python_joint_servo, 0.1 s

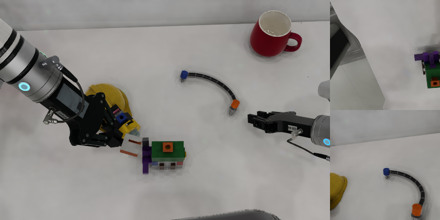R joints 6 88 -113 -73 104 35 -42, 388 -215 70, 54 54 -65, 33 -84 -43, 24. L joints -61 -89 99 53 -94 -104 258, 313 77 237, -31 -54 -78, 93 -36 -13, 9. Camera 98 21 775, 43 -5 -90, -12 -99 0
right.servo_j([0.098, 1.543, -1.970, -1.282, 1.823, 0.618, -0.731])
right.gripper.move(0.024)
left.servo_j([-1.061, -1.557, 1.735, 0.920, -1.634, -1.822, 4.511])
left.gripper.move(0.009)

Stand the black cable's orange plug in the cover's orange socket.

right.servo_j([0.124, 1.560, -1.964, -1.246, 1.828, 0.624, -0.746])
left.gripper.move(0.000)
